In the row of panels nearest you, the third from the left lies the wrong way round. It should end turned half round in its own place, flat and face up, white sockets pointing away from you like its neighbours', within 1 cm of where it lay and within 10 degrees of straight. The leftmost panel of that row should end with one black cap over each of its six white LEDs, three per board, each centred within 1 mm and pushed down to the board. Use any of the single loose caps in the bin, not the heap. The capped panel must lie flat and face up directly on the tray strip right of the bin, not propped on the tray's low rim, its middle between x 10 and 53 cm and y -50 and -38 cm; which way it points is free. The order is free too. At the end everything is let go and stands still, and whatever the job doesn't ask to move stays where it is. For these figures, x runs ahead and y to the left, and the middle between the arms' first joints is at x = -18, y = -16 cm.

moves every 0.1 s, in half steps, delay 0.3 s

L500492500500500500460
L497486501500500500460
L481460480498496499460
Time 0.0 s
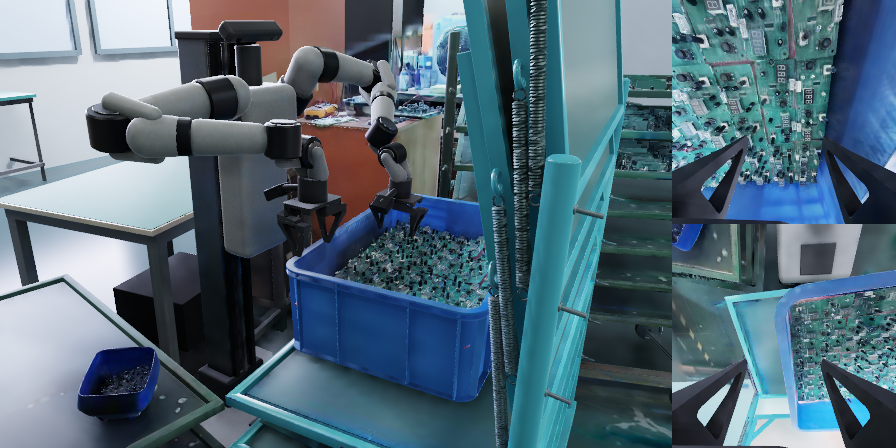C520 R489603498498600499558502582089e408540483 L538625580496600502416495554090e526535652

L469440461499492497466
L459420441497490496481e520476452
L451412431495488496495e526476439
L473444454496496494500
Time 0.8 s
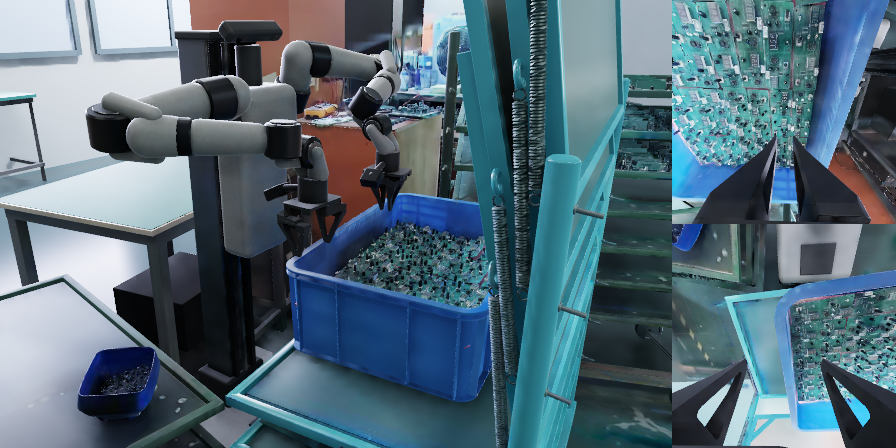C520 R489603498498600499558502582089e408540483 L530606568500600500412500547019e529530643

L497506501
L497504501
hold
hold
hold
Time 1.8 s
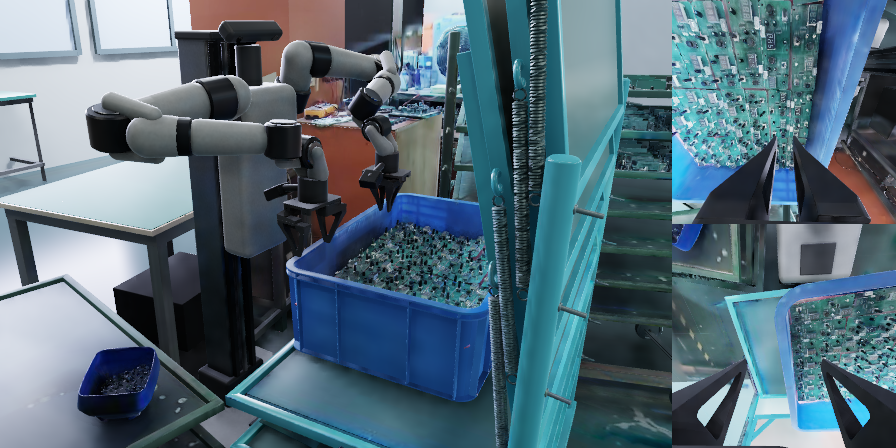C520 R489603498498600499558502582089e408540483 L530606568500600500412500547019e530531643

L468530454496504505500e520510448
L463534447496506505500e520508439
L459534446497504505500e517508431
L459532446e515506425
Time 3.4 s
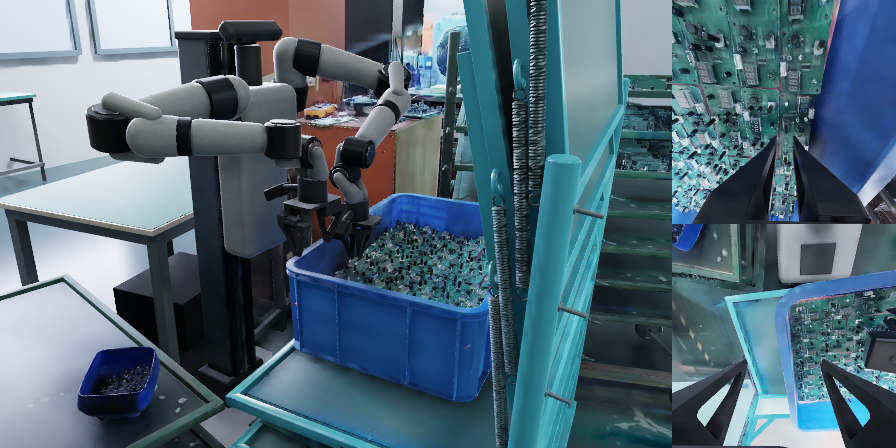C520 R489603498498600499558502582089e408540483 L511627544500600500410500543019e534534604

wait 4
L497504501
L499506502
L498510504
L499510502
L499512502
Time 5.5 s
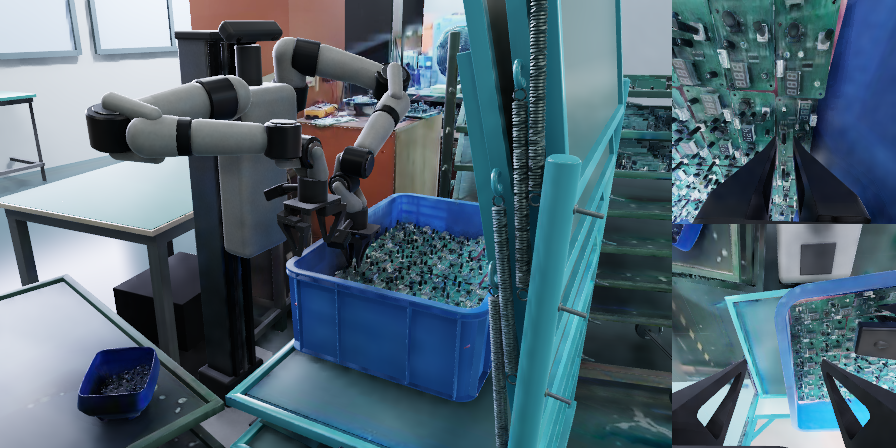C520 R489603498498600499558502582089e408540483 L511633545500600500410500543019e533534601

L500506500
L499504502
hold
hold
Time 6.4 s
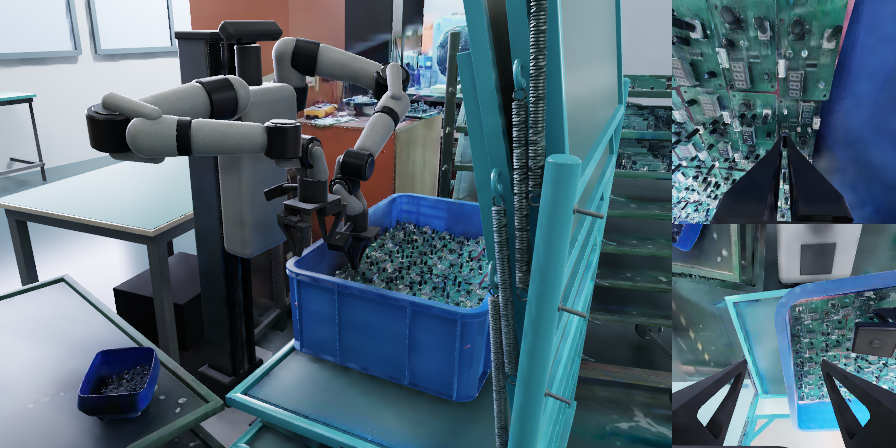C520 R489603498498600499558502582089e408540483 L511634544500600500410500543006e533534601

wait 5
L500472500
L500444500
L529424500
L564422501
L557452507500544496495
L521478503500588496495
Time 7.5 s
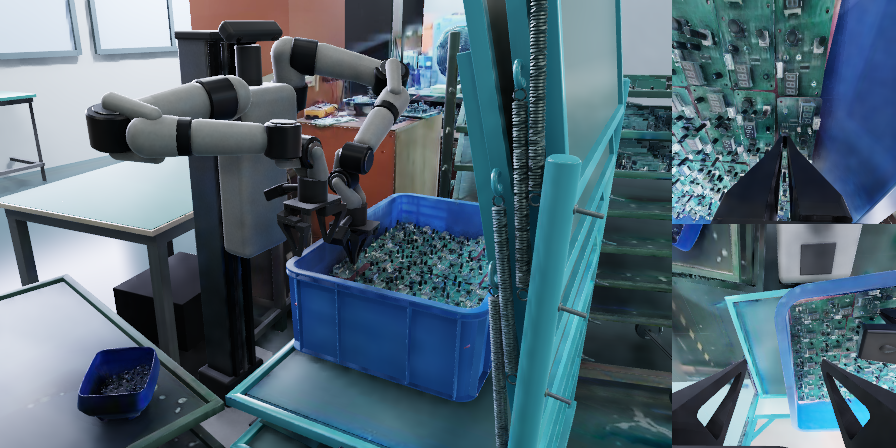C520 R489603498498600499558502582089e408540483 L511629544499600499410499544006e532530602

L495494506501606498495
L497490501501608498495
L505486498499606497495
L509490500499604497495
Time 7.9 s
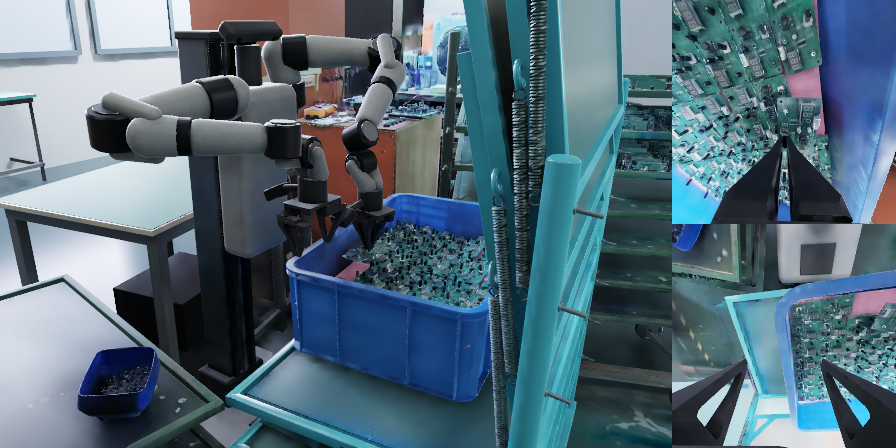C520 R489603498498600499558502582089e408540483 L518622544499600499435500576006e528517608

L514494502500602496495
L510496502500604496495
L506496501499604497495
L501496498500604500495
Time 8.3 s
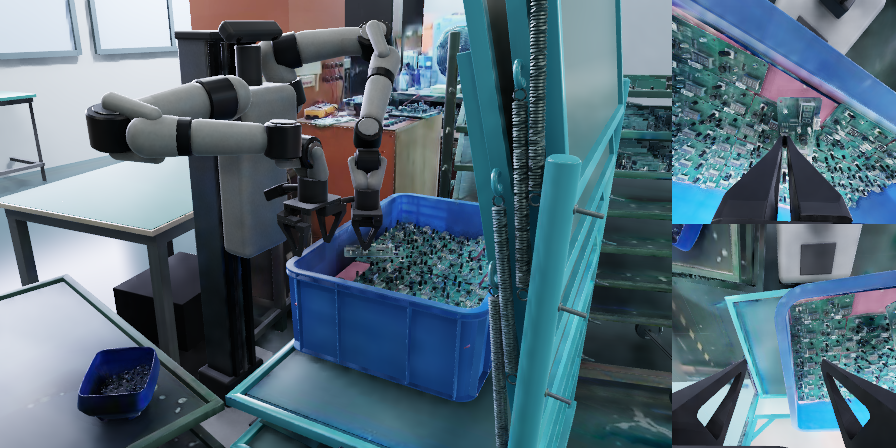C520 R489603498498600499558502582089e408540483 L517621544499600499509501600006e523509609

L502496496501606498495
L499496493498606499495
L495496491497606501495
L495498496500604500495
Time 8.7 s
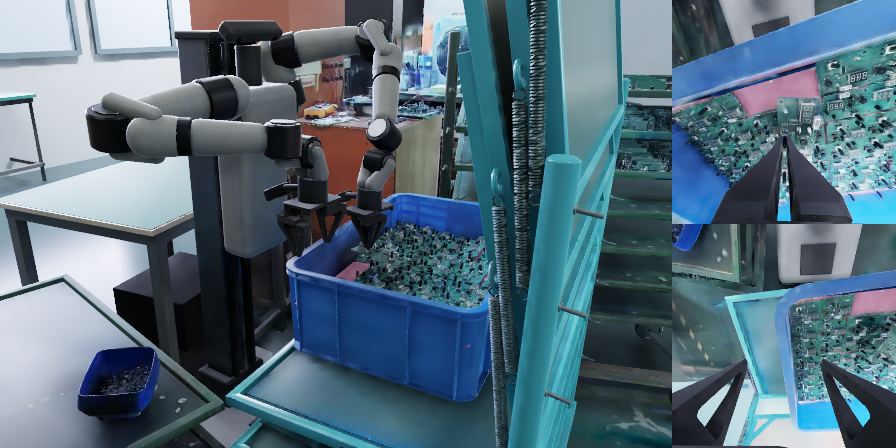C520 R489603498498600499558502582089e408540483 L519621546500600501576499565006e522509605

L494498495500604500495
L487498494501608503495
L479500508504562506495
L475504519506516507495
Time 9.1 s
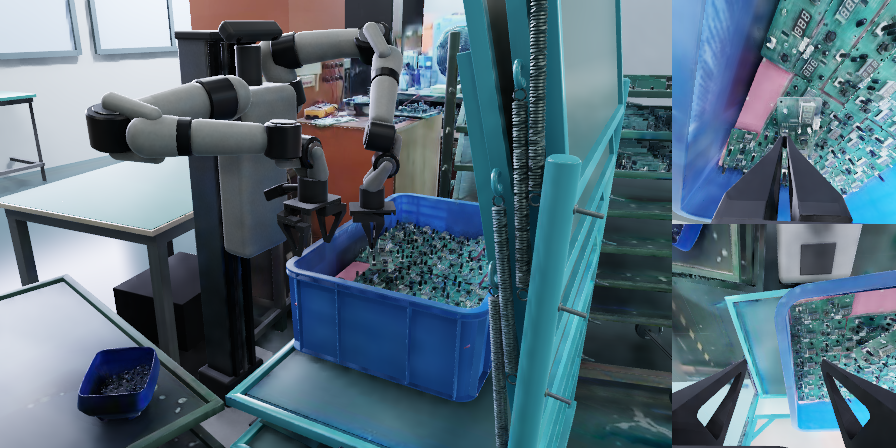C520 R489603498498600499558502582089e408540483 L521621545502600499600498492006e522510599

L476504524506500507495
L476502522506500507495e510508511
L476502524507500508495e512510512
L485502517505500504495
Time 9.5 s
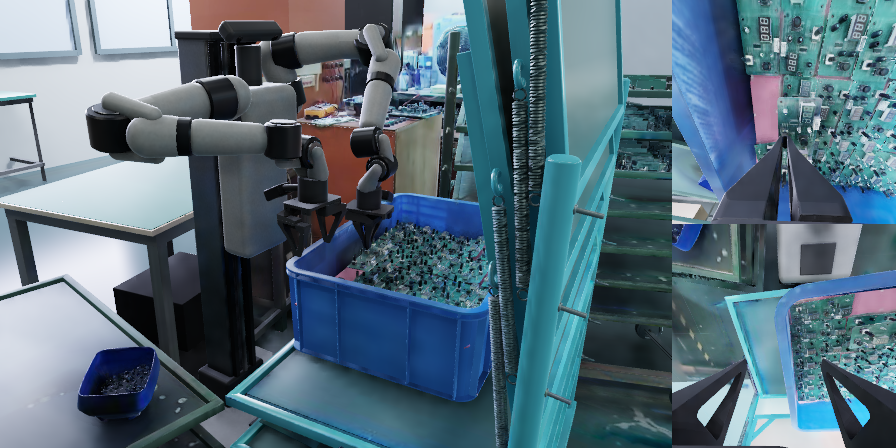C520 R489603498498600499558502582089e408540483 L518622547499600502590502457006e522511598

L487500514503502504495
L486500516505502504495
L485500517505500504495
L487502518505500504495
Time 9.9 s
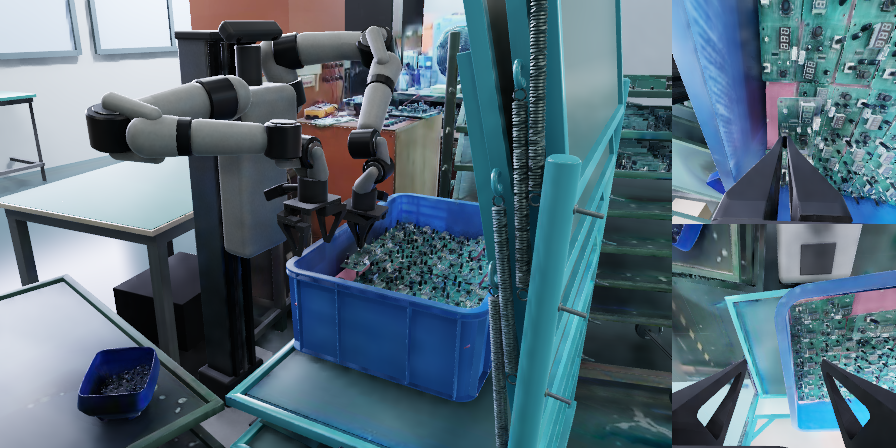C520 R489603498498600499558502582089e408540483 L514623550495600506590507457006e524513599

L487504518505500504495e512512512
L488502516505500504495e514514513
L488500512
L490498507501500503495
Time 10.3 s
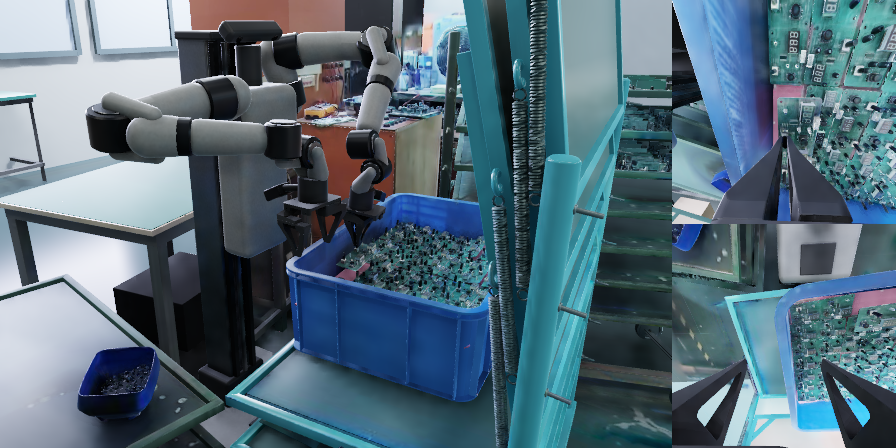C520 R489603498498600499558502582089e408540483 L512623553493599509590510457006e524513600

L492498507
L492498507503500504495
L493498506
L495502502e512514508
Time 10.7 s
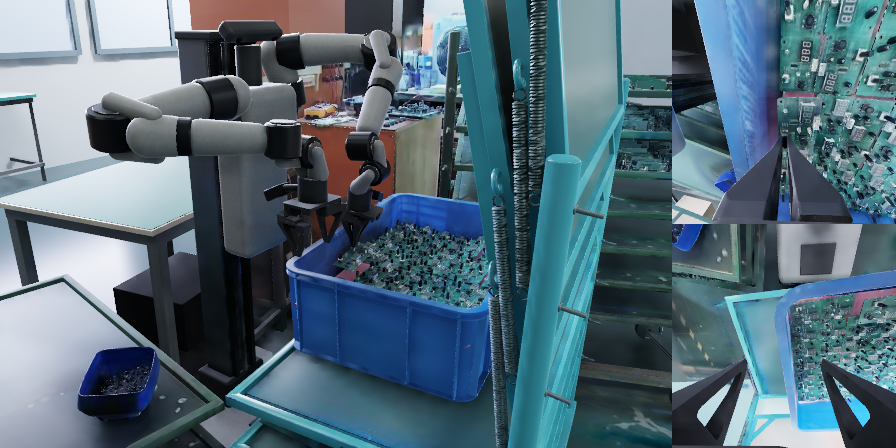C520 R489603498498600499558502582089e408540483 L510624556491599511590513458006e525515601

L496506503e514518509
L496506500
L496506500
L498506499
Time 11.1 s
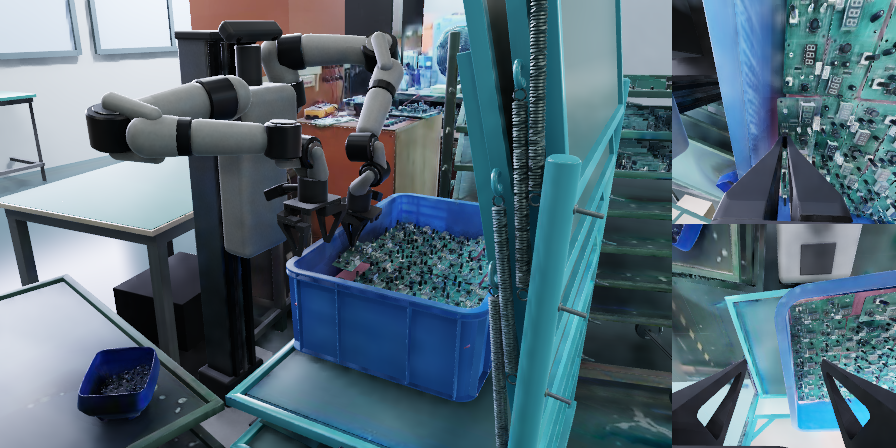C520 R489603498498600499558502582089e408540483 L510625557489599513590515458006e526516602

L498508499
L498508499
L499508497e509516504
L500506496e510516507
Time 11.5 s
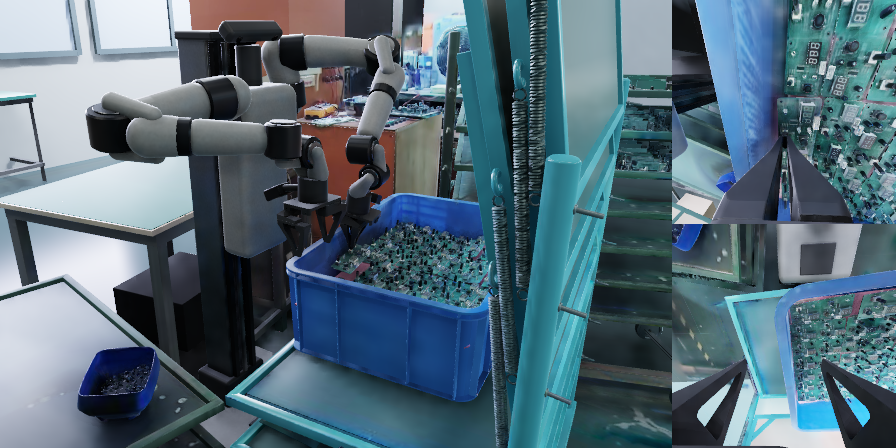C520 R489603498498600499558502582089e408540483 L509626557489599513590516458006e528518602

L497502496
hold
L504496497
L502496496
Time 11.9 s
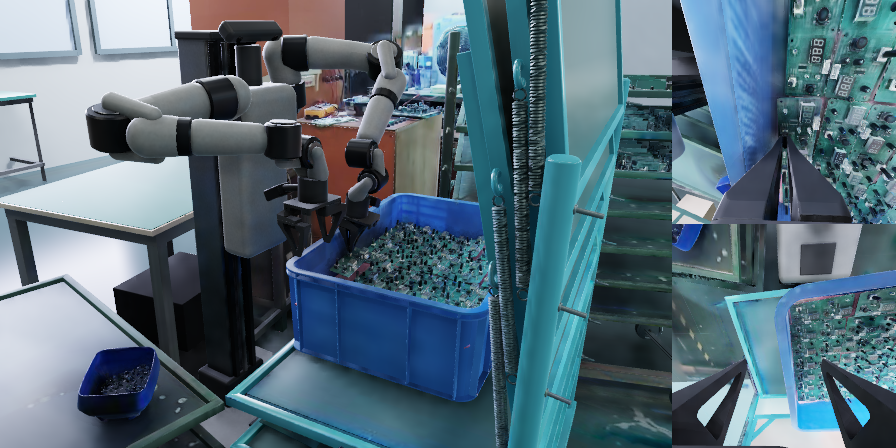C520 R489603498498600499558502582089e408540483 L508628557489598513589516458006e529521602

L502496496
hold
hold
hold
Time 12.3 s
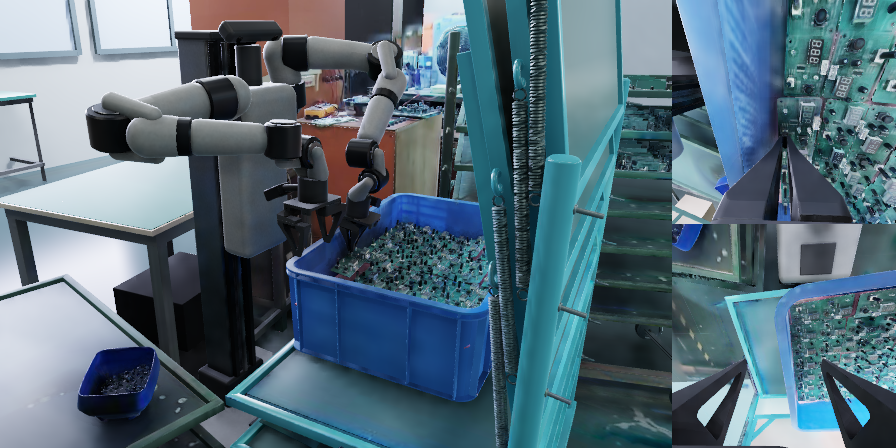C520 R489603498498600499558502582089e408540483 L509628557489599513589516458006e529521603

L499502502
L501506503
L503510504501500503495
L503510504
L501510503
L502512501
L502510501
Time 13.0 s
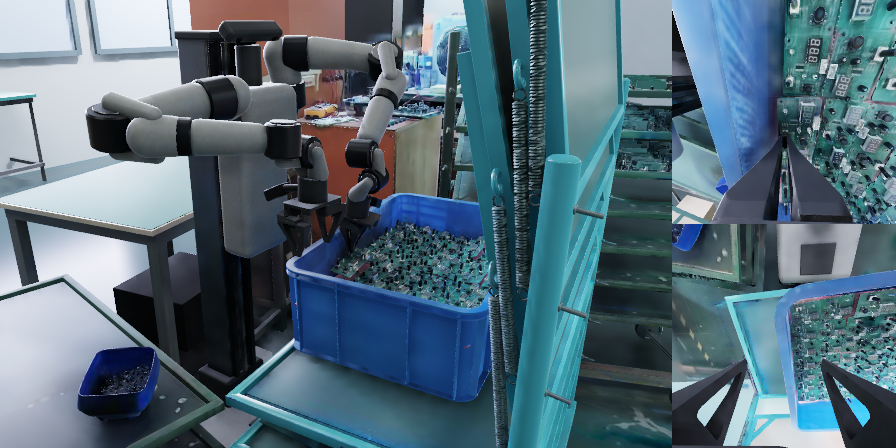C520 R489603498498600499558502582089e408540483 L509628557489599513589516457006e529521603

L502510501
L500512500e508518502
L500514500e508520502
L500508500
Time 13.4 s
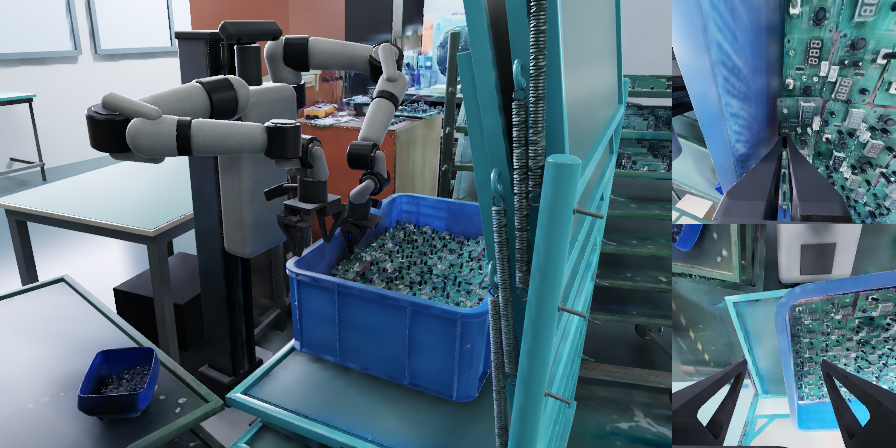C520 R489603498498600499558502582089e408540483 L509629558488598513589516458006e530523603

L502502501
L504502500
hold
hold
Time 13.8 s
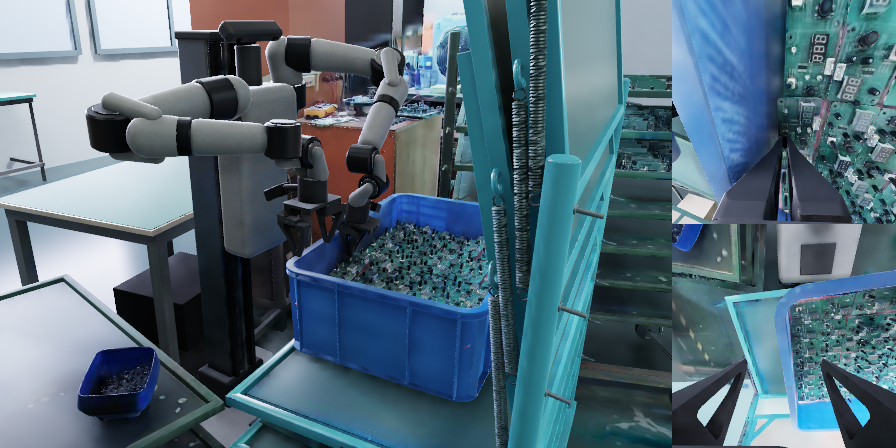C520 R489603498498600499558502582089e408540483 L509631558488598513589517457006e531525603

L502502496
L498502495
L497500492
L495500491
L494500493
L495500497
L496500498
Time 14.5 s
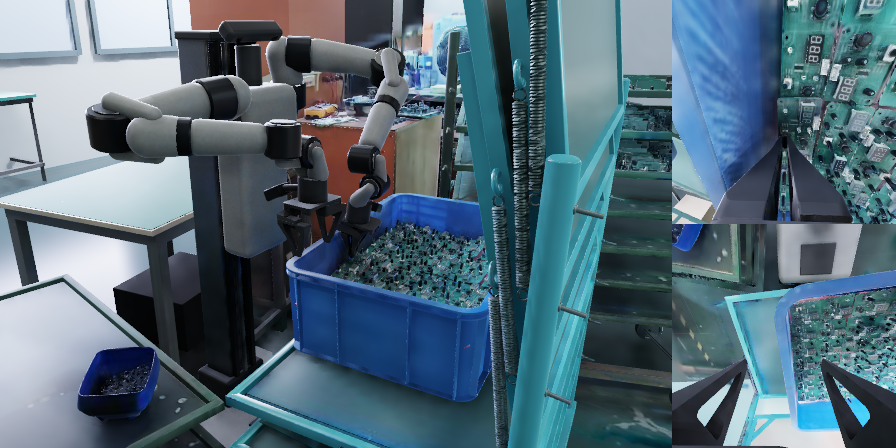C520 R489603498498600499558502582089e408540483 L509631557488598513589516458006e531525603

L496500498
L496500498
L496500498
L496500498
L496500498
L500500500
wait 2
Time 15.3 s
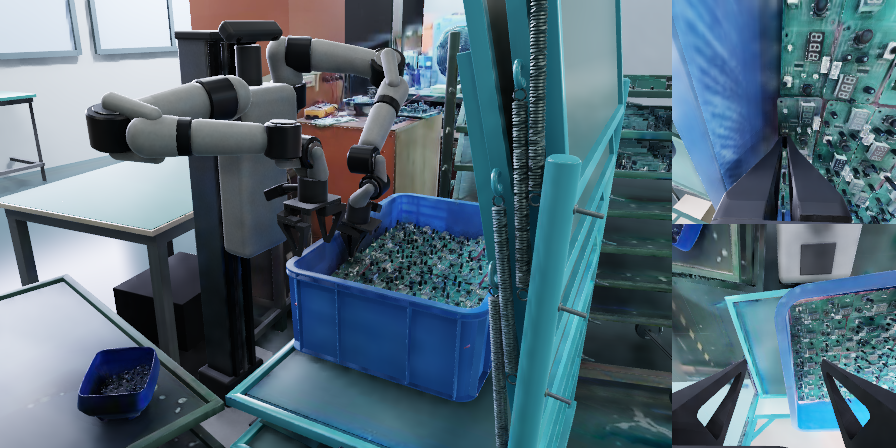C520 R489603498498600499558502582089e408540483 L509631557488598513589516458006e531525602

hold
L500500500500500500514
L500500500500500500508
L500500500500500500506
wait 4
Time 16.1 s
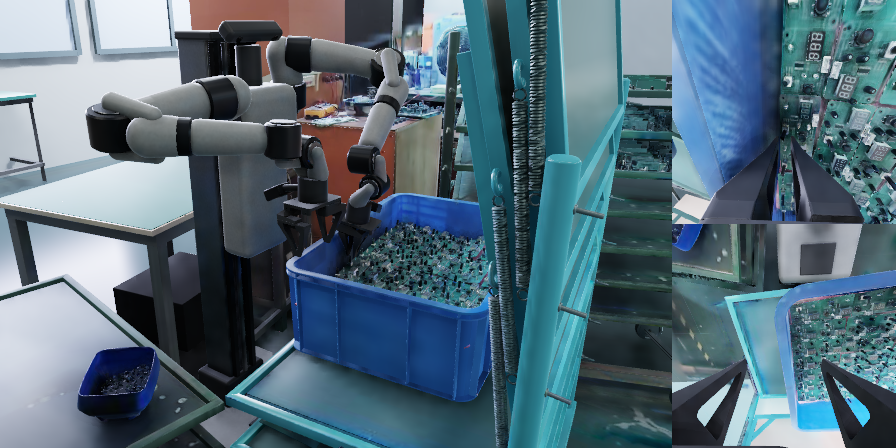C520 R489603498498600499558502582089e408540483 L509631557488598513589516458014e530525602

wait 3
L502470501
L502440501
L518418517499488497500
L537418544501476494500
L551414561501468494500
L550408563499466493500
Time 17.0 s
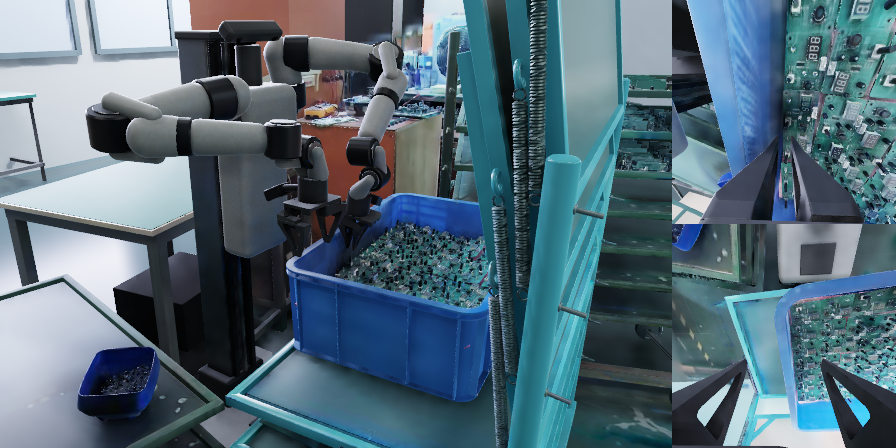C520 R489603498498600499558502582089e408540483 L509624557487598513590517459014e529520606

L532442539500480496500
L510480516501494498500e494494526
L495502502e506508505
L495502502
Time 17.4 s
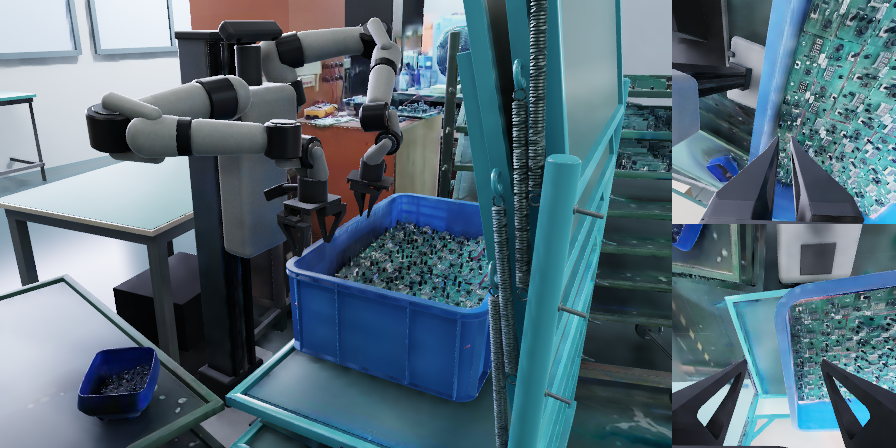C520 R489603498498600499558502582089e408540483 L517609566489599510596514476014e524509620

hold
hold
hold
hold
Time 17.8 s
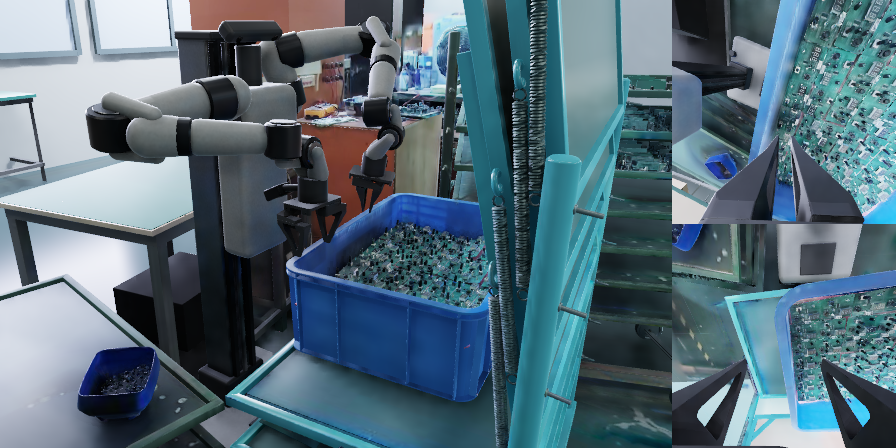C520 R489603498498600499558502582089e408540483 L518607568488599510597514479014e523508622

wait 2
L519496502498494499500e499500511
L568488516495476496500e496504536
L628476547495450491500e491506566
L681466596494426489500e481510593
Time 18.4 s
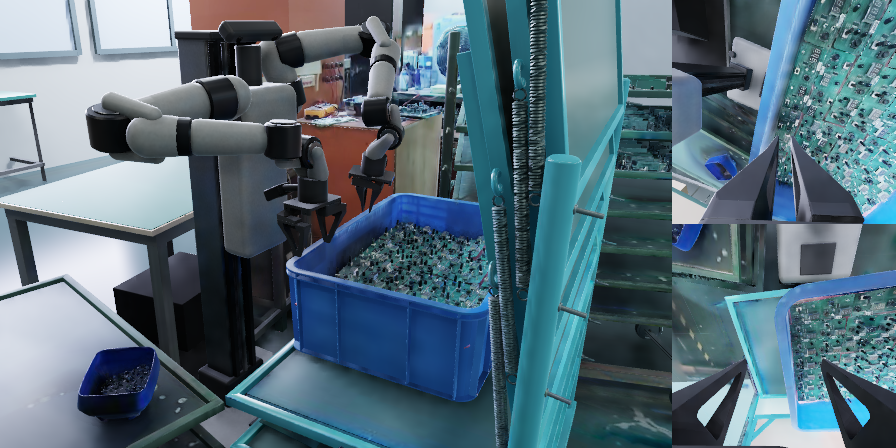C520 R489603498498600499558502582089e408540483 L519607568489599510597513479014e523508624

L692460652494414489500e468510606
L677458707498406490500e455510609
L638466743501406494500e442500592
L588474751503414499500e436488567
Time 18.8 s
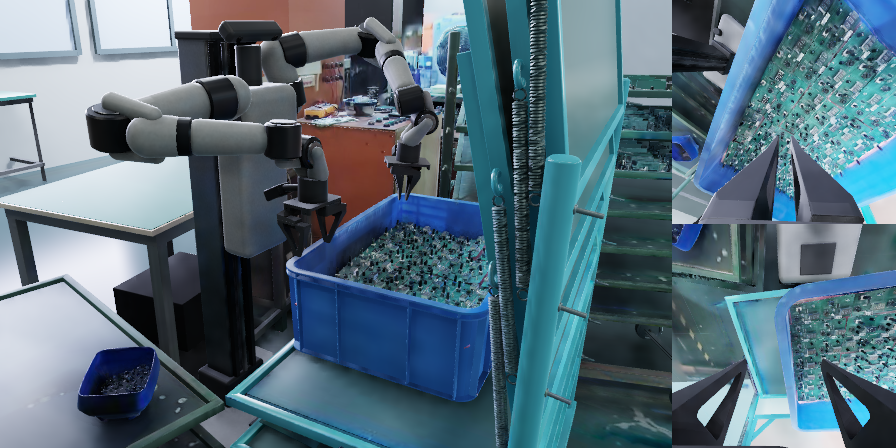C520 R489603498498600499558502582089e408540483 L546600580494600502599505515014e520510637

L546476709500434500500e444484540
L520482631497462501500e463482513
L501496554496486505500e485484491
L497504507495500506500e500486476
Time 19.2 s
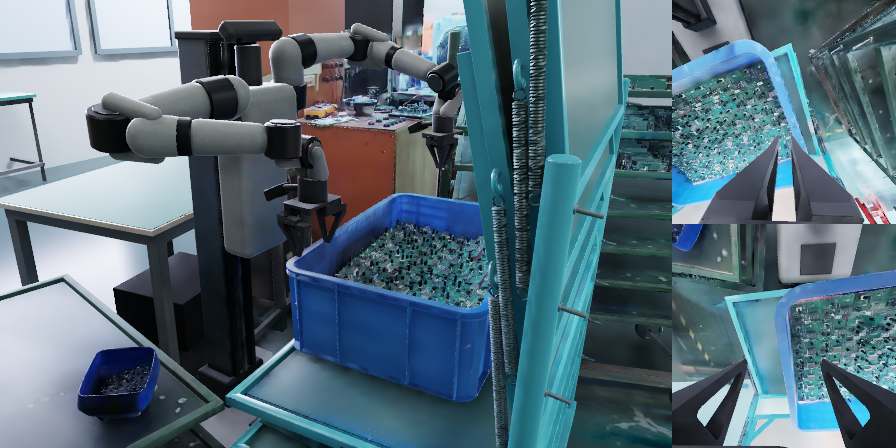C520 R489603498498600499558502582089e408540483 L573592625502600502571497570014e511513658

L496504498495504506500e501484474
L497502496495504506500e501484474
L498502499495504506500e501484474
L500502500496504505500e501484474
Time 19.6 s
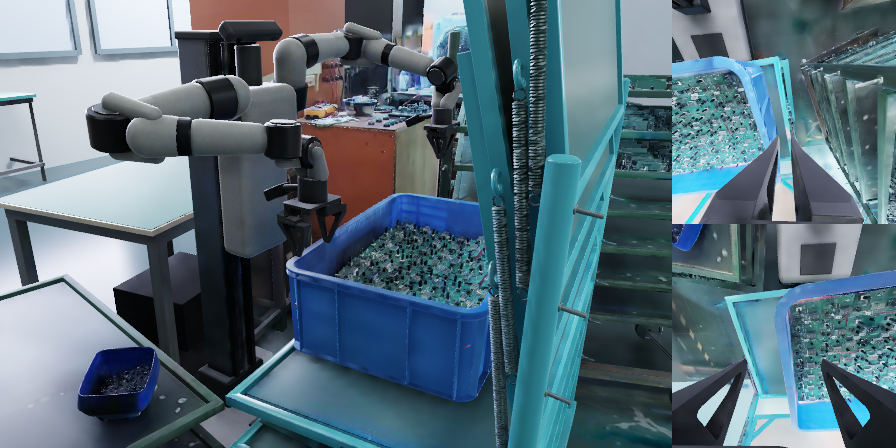C520 R489603498498600499558502582089e408540483 L574590637504600502561496579014e507513662

R504500502e503502499 L499502497500500500500
R512502503505502498500e505510498
R524502511511504496500e511518496
R534504512516508494500e518528495
R548506520521510492500e528536493
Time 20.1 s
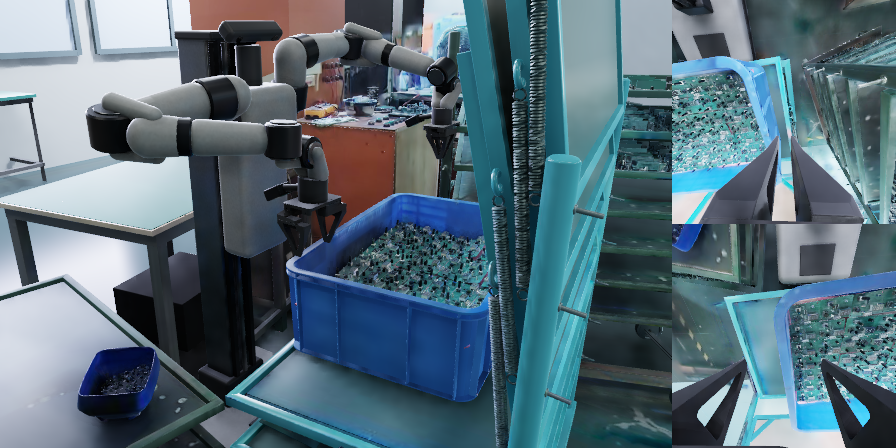C520 R489603499498600499557502582089e408540483 L574590637503600502561497579014e507513662

R559508530526512492500e536542493
R569508541529510494500e547548493
R577506552532510493500e559550497
R584508561533508496500e568550501
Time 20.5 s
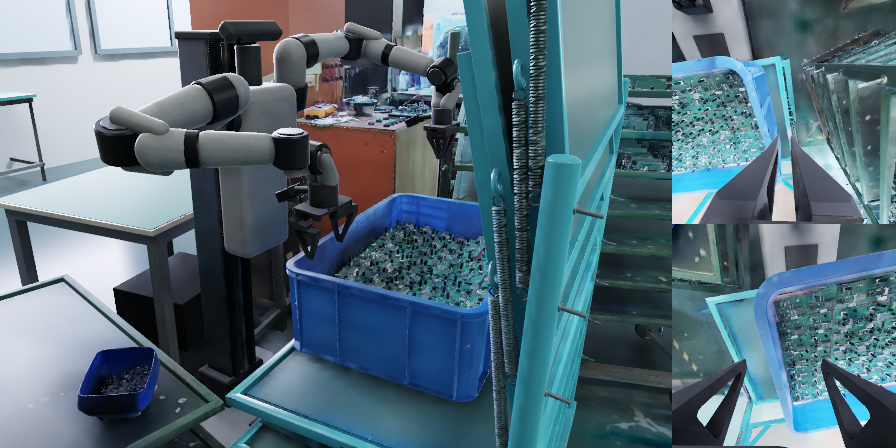C520 R497604501502599511562491578089e413546482 L574590637503600502561497579014e507513662

R588510576534504498500e580548504
R592510592535502501500e592546512
R591506607533500505500e600538518
R586508618530496507500e606532528
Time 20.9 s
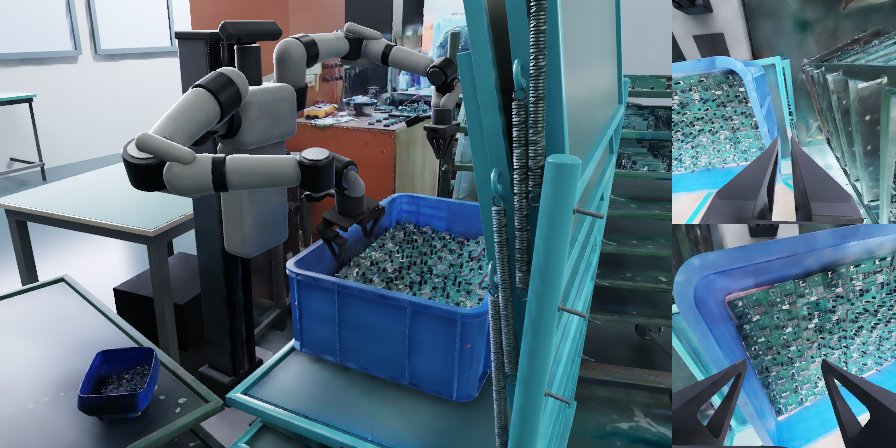C520 R511608511505595532566473570089e424556481 L574590637503600502561497579014e507513662

R580508630524492509500e611522537
R571508641519488511500e616512545
R561508648514486513500e615502556
R551508650508484515500e613494564
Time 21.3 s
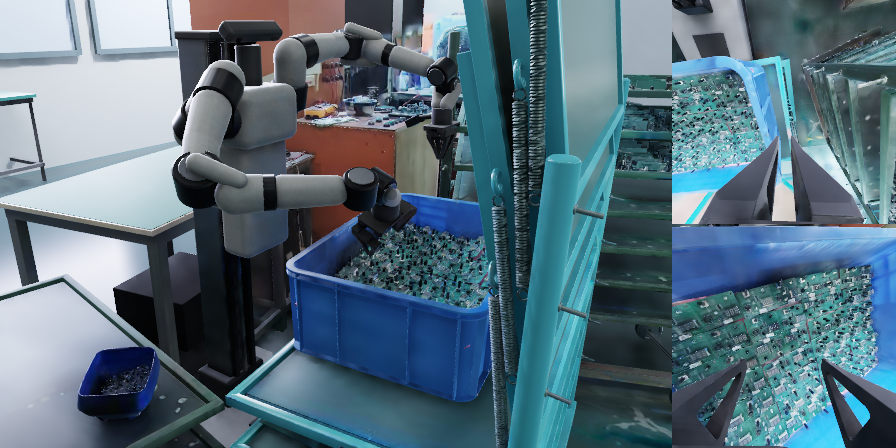C520 R528612532499586551568463563089e444563486 L574590637503600502561497579014e507513662

R539510648502484514500e607484572
R528512643496482514500e600476580
R520514633490482511500e590470586
R511514622485484508500e580466588
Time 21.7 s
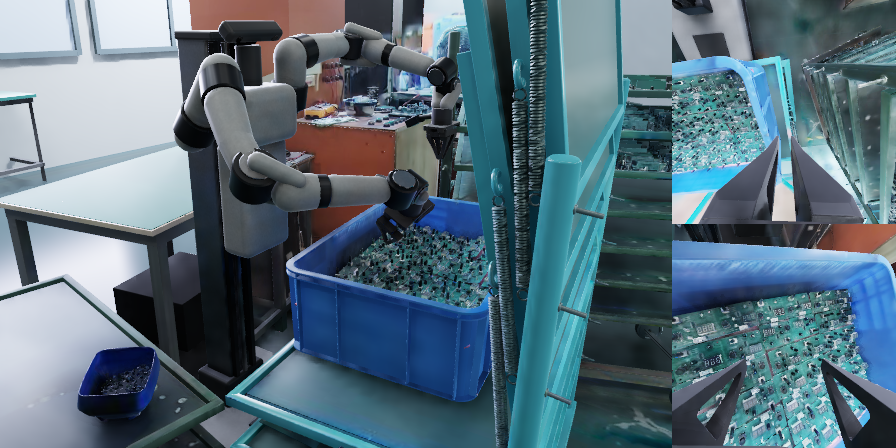C520 R538616561484581557567466567089e466564497 L574590637503600502561497579014e507513662

R506516611482486505500e569462589
R504514595479486501500e557460591
R505514580478488501500e546462590
R507510570479490497500e537464586
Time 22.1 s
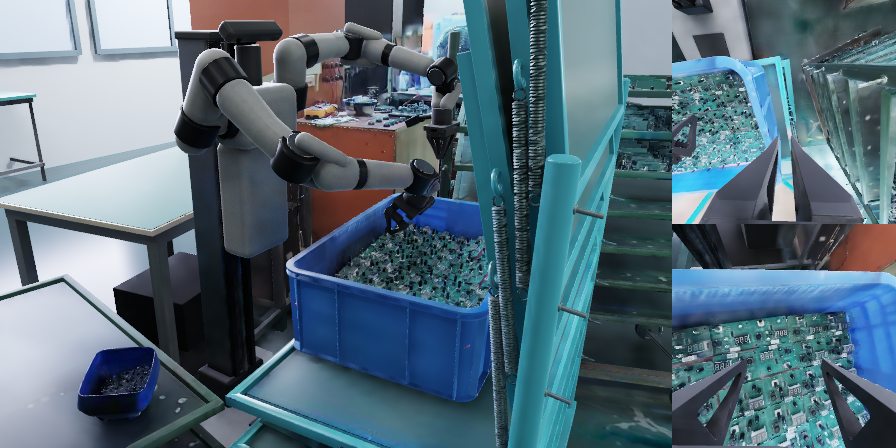C520 R540621586471583547561478576089e483559514 L574590637503600502561497579014e507513662

R505510560480490495500e527466579
R507506547481492493500e520470571
R508504539483494494500e514474560
R508500530487496494500e508480548
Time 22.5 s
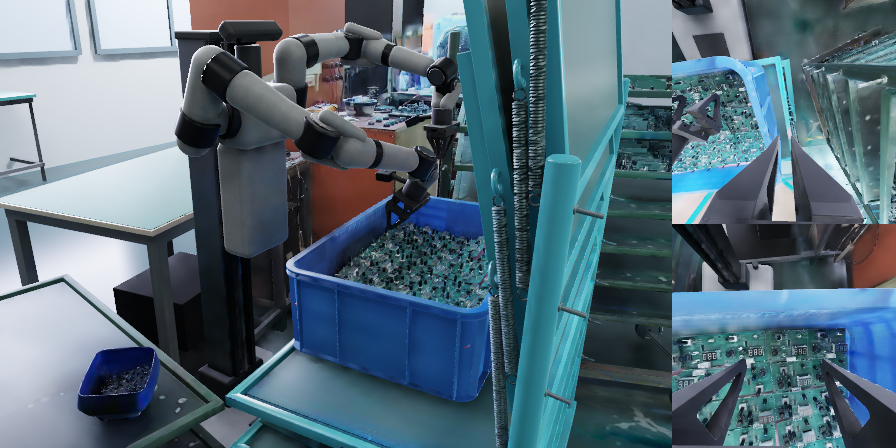C520 R541625600467589531554491584089e492552531 L574590637503600502561497579014e507513662

R506500520489498495500e504484535
R505500509493500497500e501490521
R503500504e500494509
hold
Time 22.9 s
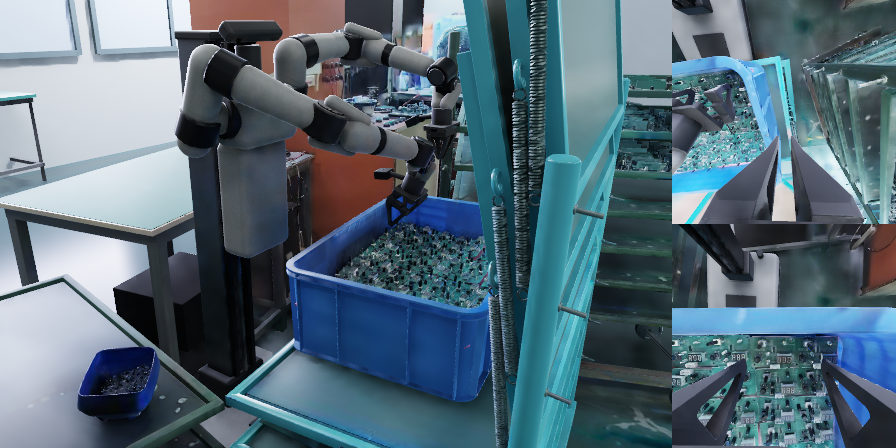C520 R541626607469593520550498587089e494547542 L574590637503600502561497579014e507513662

hold
hold
hold
hold
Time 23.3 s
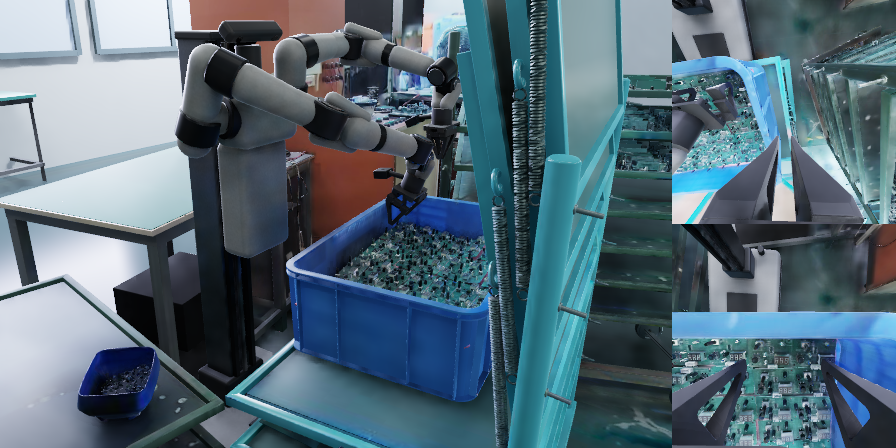C520 R542626608470594518550500587089e495546544 L574590637503600502561497579014e507513662

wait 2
R502506496500500500460
R503510495500498500460
R502512496500498500460
R498510499502496501477
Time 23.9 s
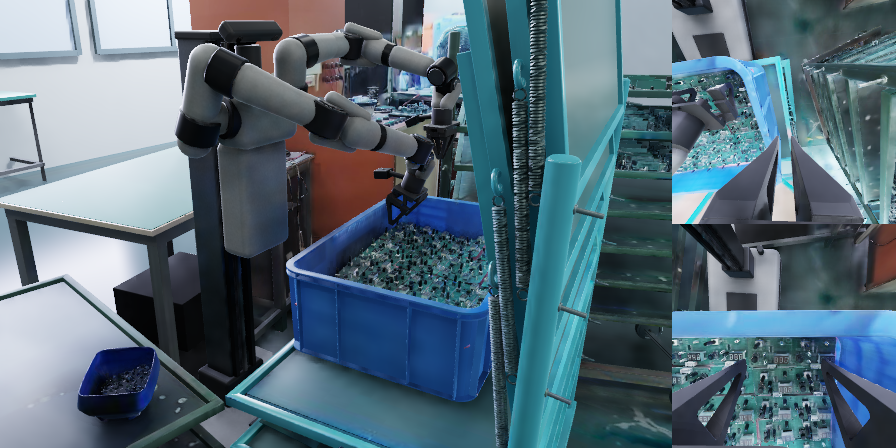C520 R542626608470594518550500586082e495546544 L574590637503600502561497579014e507513662

R498510499502496501493
R499510497
R498510499e500520491
R498510499e499520488
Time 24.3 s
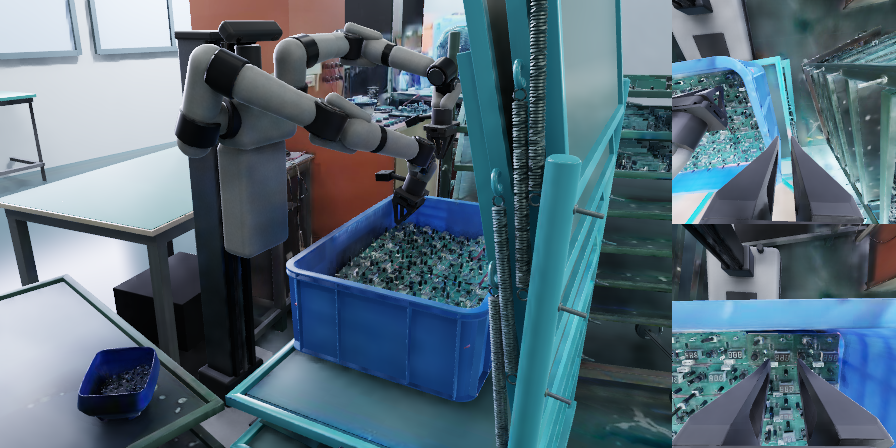C520 R543628607470594518551500586031e495547545 L574590637503600502561497579014e507513662

R496508498
R497508496
R499508497
R498508499
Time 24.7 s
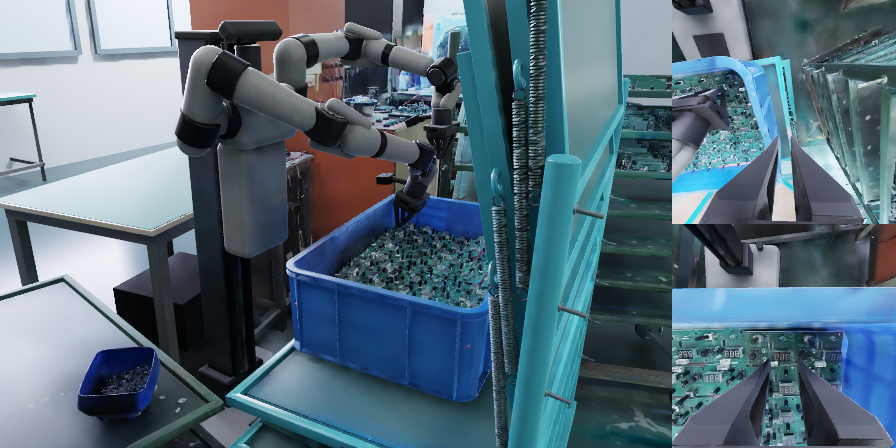C520 R544630607471594518550499586031e495550544 L574590637503600502561497579014e507513662

R497508501
R496508503
R496504503
R496502500e500512491
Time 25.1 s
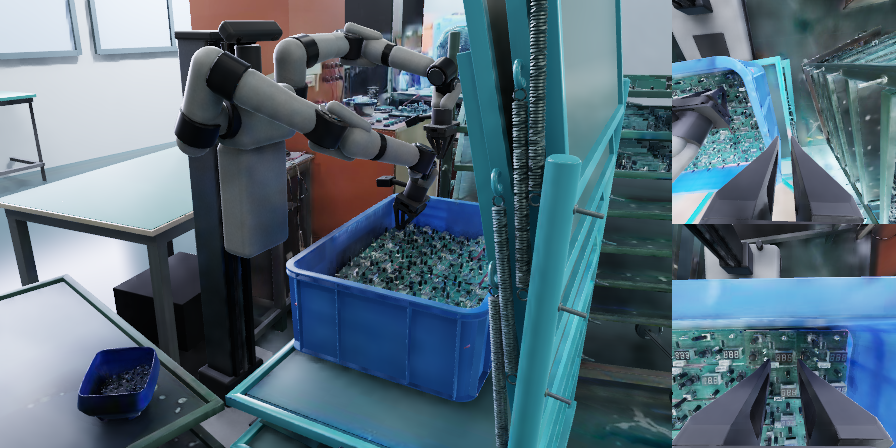C520 R544631606471594518551500586031e495551544 L574590637503600502561497579014e507513662

R496500500e500510491
R496500500
hold
hold
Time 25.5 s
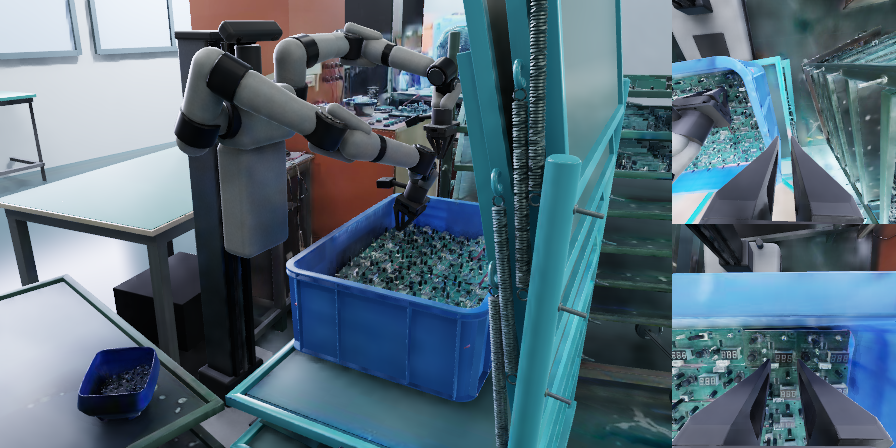C520 R544632606471594518550499587031e495552544 L574590637503600502561497579014e507513662

hold
hold
hold
hold
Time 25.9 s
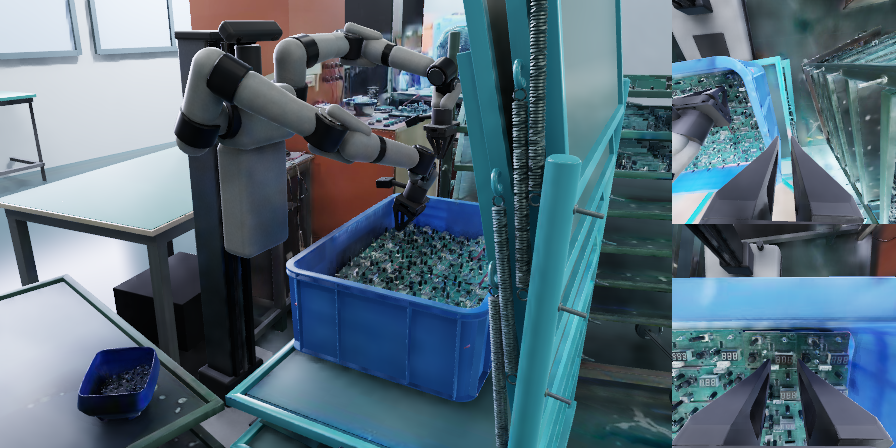C520 R543632606470594518550499587031e495552544 L574590637503600502561497579014e507513662

hold
R499504502
R499508502
R497510501
R499508502
R500510500
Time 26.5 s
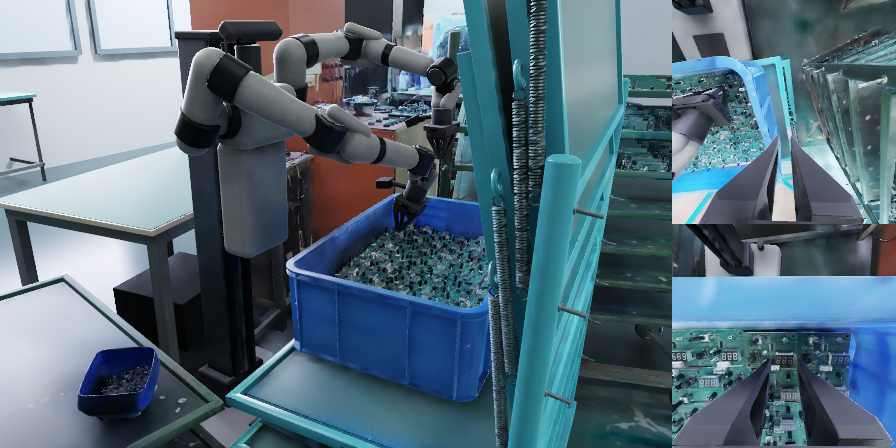C520 R543633606470594518550499587031e495553544 L574590637503600502561497579014e507513662

R500512500
R499512502
R498510504e498514499
R498506504e499512497
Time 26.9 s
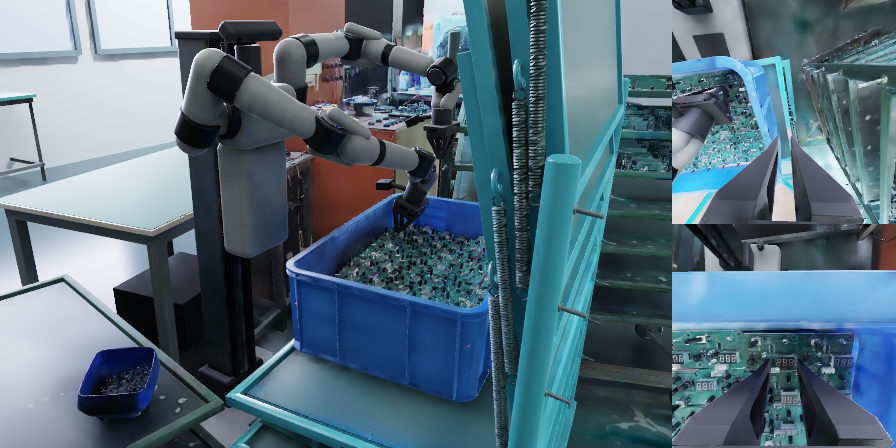C520 R543634606470594518550500587031e495554544 L574590637503600502561497579014e507513662

hold
hold
hold
R500500500500498500494
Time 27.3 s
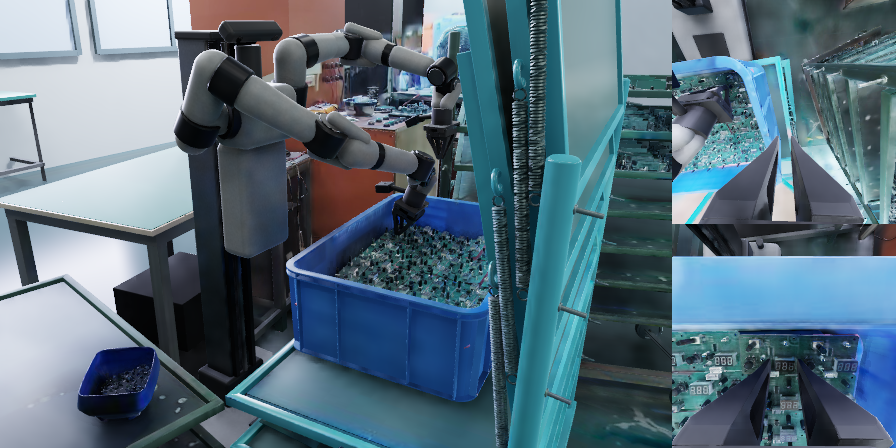C520 R543636606470594518550499587031e494555544 L574590637503600502561497579014e507513662

R500500500500498500494
R500500500500500500488
R501500503501500498488
R502500501500500500488
R500500500500498500494
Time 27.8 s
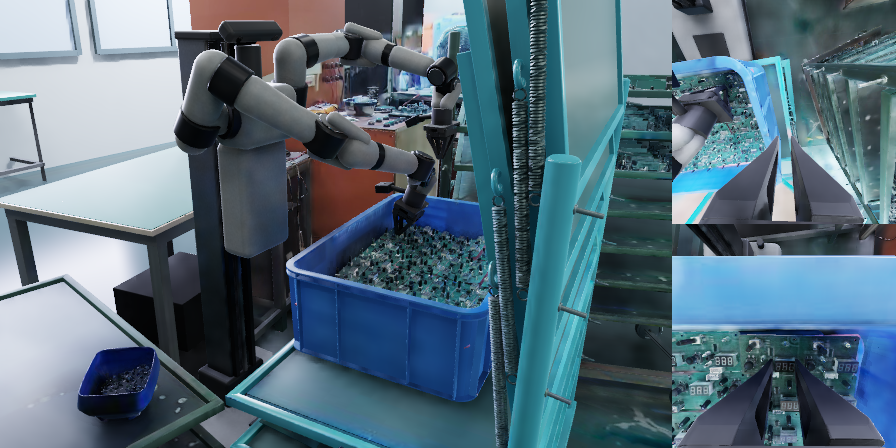C520 R543636606470594518549500587024e494556544 L574590637503600502561497579014e507513662

R499500502500498500494
R499500502500500500494
R500500500500500500504
hold
